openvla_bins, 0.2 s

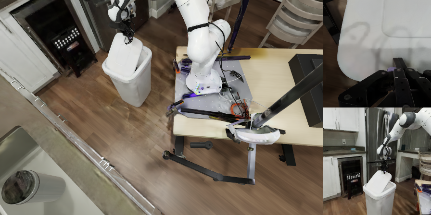R -240 -519 1330, 12 54 83, -86 -36 36, 1. Camera 773, 0 -45 -89

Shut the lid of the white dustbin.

132 127 146 128 127 128 3
